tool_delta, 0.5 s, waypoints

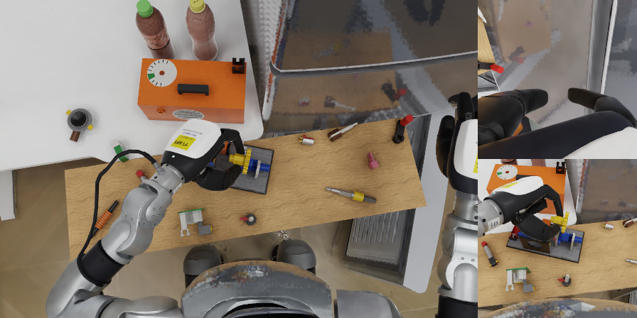R 373 610 219, 1 60 80, -5 -80 60, 24, tips -19 103 187, -19 140 195, -18 100 111, -38 101 107, -57 106 101. L 1 736 156, 73 68 -8, 20 -10 98, 21, tips 10 103 189, 12 140 194, 12 102 112, 31 108 109, 49 113 101. Camera 891, 0 98 21, 100 0 0

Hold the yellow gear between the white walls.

R500500500500500500507t500501500i500499500m500500500r500500500l500500500 L500502521500495503479t500500500i500500500
